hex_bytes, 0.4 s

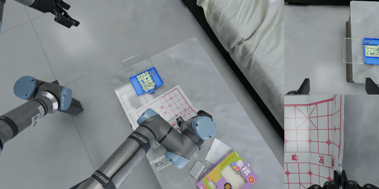R 204 858 26, 0 100 0, 52 0 -86, 9. L -271 561 460, 42 88 23, 50 -1 -87, 88. Camera 984, 0 97 24, 100 0 0

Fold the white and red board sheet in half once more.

8066F27B8800800800FF9800800800800800800000
